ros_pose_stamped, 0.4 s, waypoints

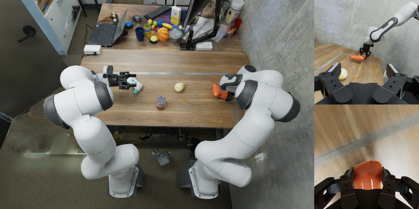R 522 -480 52, -1 3 -100, -93 36 2, 47. L 492 183 290, 10 -99 -8, -96 -12 26, 85. Camera -125 44 1156, 46 0 -89, 1 -100 1
right_pose: {position: {x: 0.5216, y: -0.4799, z: 0.0521}, orientation: {x: -0.564, y: 0.826, z: 0.013, w: 0.005}}
right_gripper: {position: 0.0472}
left_pose: {position: {x: 0.4920, y: 0.1830, z: 0.2905}, orientation: {x: 0.607, y: -0.416, z: 0.437, w: 0.517}}
left_gripper: {position: 0.0848}

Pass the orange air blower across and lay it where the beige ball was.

right_pose: {position: {x: 0.5338, y: -0.4822, z: 0.0320}, orientation: {x: -0.564, y: 0.826, z: -0.002, w: 0.002}}
right_gripper: {position: 0.0072}
left_pose: {position: {x: 0.4920, y: 0.1830, z: 0.2904}, orientation: {x: 0.607, y: -0.416, z: 0.437, w: 0.517}}
left_gripper: {position: 0.0847}
